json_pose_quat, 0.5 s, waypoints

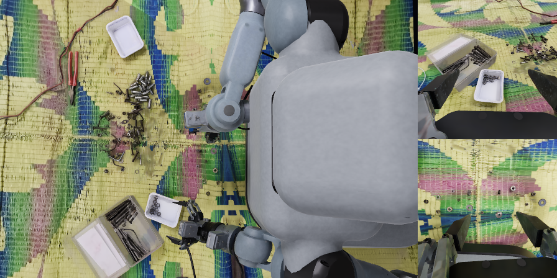R 179 -88 181, 15 1 -99, 8 -100 0, 73. L 292 202 223, 79 -14 -59, -18 -98 -1, 101. Camera 174 20 1358, 0 -6 -100, -100 0 0
{"right": {"position": [0.179, -0.088, 0.181], "rotation": [0.004, -0.996, -0.041, -0.075], "gripper": 0.073}, "left": {"position": [0.292, 0.202, 0.223], "rotation": [0.038, 0.888, -0.081, 0.450], "gripper": 0.101}}

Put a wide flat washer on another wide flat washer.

{"right": {"position": [0.156, -0.013, 0.056], "rotation": [-0.001, -0.999, -0.043, -0.023], "gripper": 0.040}}
